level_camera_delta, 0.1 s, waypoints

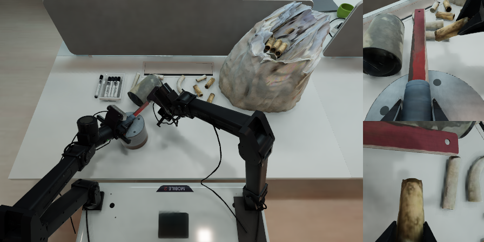R -45 764 511, -20 81 54, 60 -33 73, 23. L -203 746 437, 55 41 73, 78 4 -62, 26. Camera 879, 1 86 51, 100 -1 0

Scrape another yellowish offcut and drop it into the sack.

R469496495493476486477 L502510494495502499474
